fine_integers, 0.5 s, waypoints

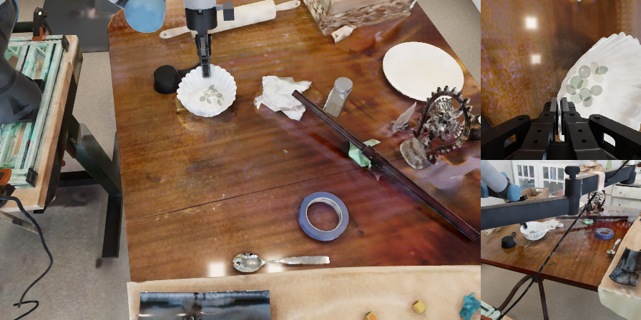R 530 24 71, 0 -45 -89, 0 -89 45, 3. Camera 581 -595 738, 3 46 -89, 100 -6 0
53009,2365,7111,26752,35,-28,297

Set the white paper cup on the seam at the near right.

52553,-6055,6675,26886,-87,-2,44
